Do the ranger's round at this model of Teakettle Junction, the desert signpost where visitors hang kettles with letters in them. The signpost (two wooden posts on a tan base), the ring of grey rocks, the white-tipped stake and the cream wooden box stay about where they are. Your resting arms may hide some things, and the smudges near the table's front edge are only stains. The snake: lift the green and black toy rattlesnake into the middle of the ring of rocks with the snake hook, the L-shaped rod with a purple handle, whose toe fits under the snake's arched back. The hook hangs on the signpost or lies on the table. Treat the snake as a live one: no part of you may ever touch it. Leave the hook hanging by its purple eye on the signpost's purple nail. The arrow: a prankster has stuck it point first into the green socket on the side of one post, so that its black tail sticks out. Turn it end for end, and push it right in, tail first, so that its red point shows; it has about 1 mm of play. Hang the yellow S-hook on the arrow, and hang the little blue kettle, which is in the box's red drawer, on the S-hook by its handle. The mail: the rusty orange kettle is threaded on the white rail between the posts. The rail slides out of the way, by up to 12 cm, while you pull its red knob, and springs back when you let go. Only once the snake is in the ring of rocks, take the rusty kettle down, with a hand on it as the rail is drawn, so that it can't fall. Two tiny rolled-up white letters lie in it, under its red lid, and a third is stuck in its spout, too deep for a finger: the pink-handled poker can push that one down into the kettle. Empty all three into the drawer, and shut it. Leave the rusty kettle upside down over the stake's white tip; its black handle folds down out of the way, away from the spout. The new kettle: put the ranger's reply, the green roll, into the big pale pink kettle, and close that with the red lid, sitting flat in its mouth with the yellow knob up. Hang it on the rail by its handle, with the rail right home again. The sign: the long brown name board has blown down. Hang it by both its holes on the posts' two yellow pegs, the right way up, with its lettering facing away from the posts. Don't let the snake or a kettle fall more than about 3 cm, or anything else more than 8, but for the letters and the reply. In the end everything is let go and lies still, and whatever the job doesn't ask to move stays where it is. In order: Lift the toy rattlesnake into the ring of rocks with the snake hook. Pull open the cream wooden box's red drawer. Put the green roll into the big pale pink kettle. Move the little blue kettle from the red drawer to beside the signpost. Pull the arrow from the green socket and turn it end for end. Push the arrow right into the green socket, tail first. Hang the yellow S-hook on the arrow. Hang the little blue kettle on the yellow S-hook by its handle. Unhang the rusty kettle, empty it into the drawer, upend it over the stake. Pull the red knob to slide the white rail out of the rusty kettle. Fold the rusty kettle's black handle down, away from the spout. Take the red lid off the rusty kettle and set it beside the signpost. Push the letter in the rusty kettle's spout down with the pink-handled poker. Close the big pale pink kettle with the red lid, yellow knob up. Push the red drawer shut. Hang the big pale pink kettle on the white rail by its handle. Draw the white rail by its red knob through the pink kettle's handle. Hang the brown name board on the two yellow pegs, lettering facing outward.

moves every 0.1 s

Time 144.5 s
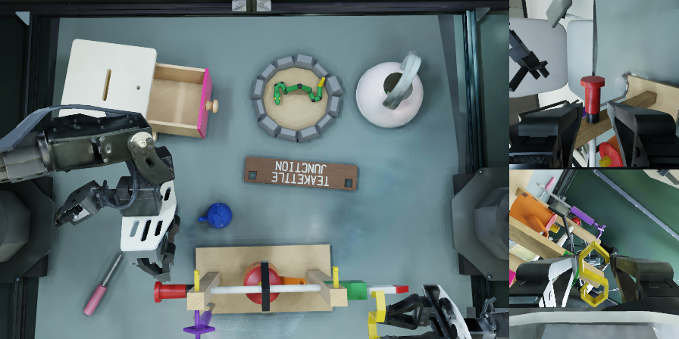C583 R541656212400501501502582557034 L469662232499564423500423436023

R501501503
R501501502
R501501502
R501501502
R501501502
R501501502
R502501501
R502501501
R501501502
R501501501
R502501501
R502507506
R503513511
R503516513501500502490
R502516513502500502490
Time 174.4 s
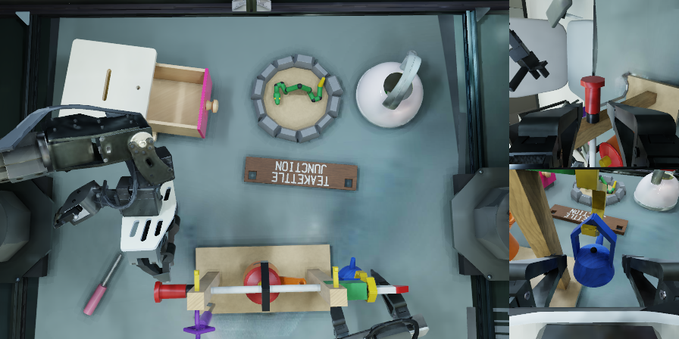C583 R541687227478546586403500475061 L469662232499564423500423436023

R499501497
R500501497
R504494485
R508487473
R506486469496495502500
R502488472492491505500
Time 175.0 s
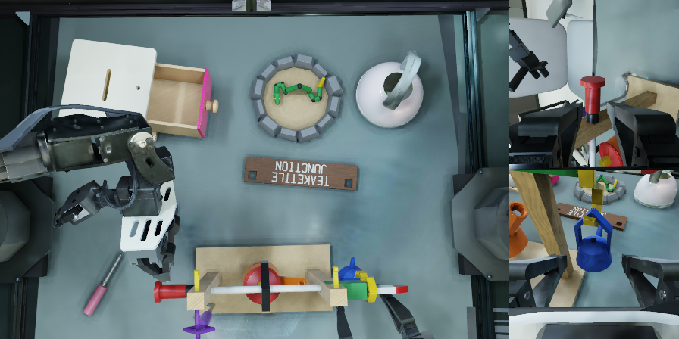C583 R543685221476546585404499474061 L469662232499564423500423436023

R494487476487488508500
R488485477485486510500
R483484478485486511500
R480483478485485511500
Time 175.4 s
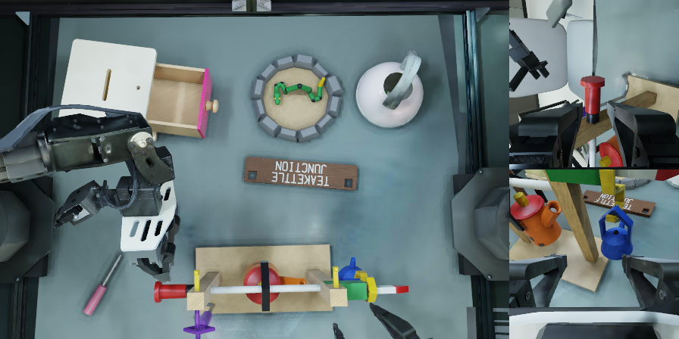C583 R538679212456556570411481460061 L469662232499564423500423436023

R476481480485485511500
R473478481485485511500
R470476483485485511500
R467474484485485512500
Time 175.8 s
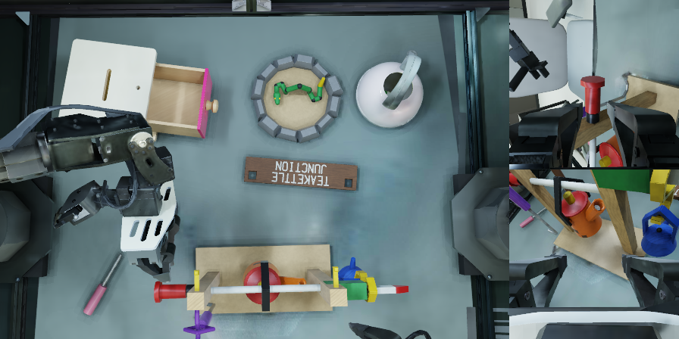C583 R529672205437560549423461450061 L469662232499564423500423436023

R465473486485485512500
R464472486485485512500
R464471487486485512500
R464470488486484512500
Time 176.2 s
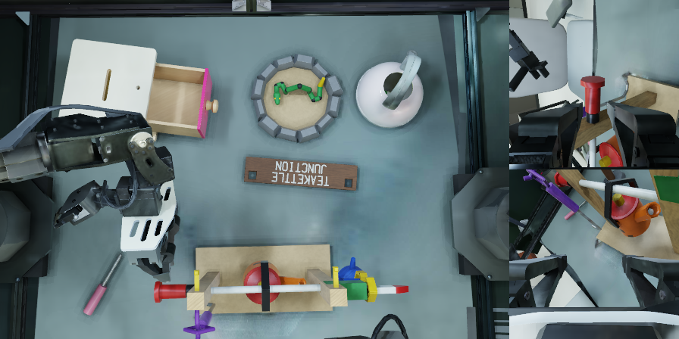C583 R517662200422557526439441446061 L469662232499564423500423436023

R465471489486484511500
R465470490486484511500
R466471492487485511500
R468472492487484511500
